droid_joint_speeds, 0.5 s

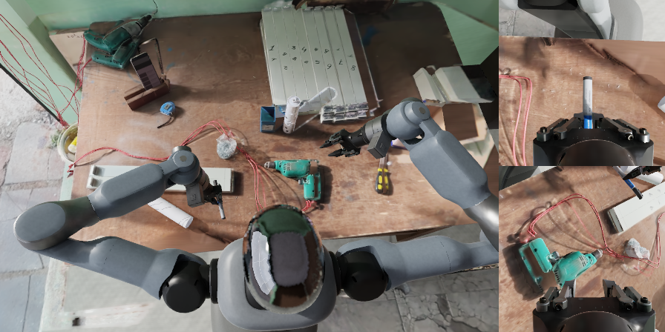R joints -97 -11 81 112 27 28 -72, 389 -222 258, 14 50 -85, 50 71 50, 39. L joints 112 26 -77 -129 -7 -25 62, 275 153 107, -10 -25 -96, -15 96 -24, 13. Camera -28 53 1201, 37 -1 -93, -6 -100 -1

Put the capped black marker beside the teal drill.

[0.00, 0.00, 0.00, 0.00, 0.00, 0.00, 0.00, 0.62, 0.39, 0.89, -0.46, 0.51, -0.40, 0.70, 0.17, 1.00]
